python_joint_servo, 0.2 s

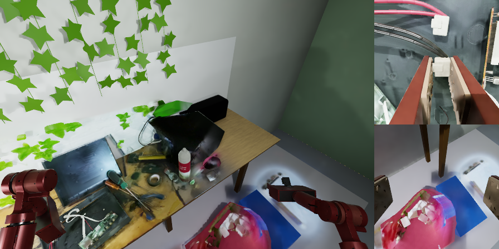R joints 118 -77 -85 -77 17 54 -8, 586 -407 28, 73 0 -68, -1 -100 -1, 74. L joints 49 98 -96 -86 11 121 -123, 401 458 44, -1 0 -100, 78 63 -1, 12. Base. Camera 125 0 739, 79 0 -61, 0 -100 0
right.servo_j([2.057, -1.337, -1.492, -1.342, 0.304, 0.935, -0.141])
right.gripper.move(0.074)
left.servo_j([0.857, 1.704, -1.680, -1.502, 0.199, 2.110, -2.139])
left.gripper.move(0.012)
base.move(0.000, 0.000, 0.000)

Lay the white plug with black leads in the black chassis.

left.servo_j([0.862, 1.706, -1.678, -1.509, 0.199, 2.108, -2.141])
left.gripper.move(0.000)
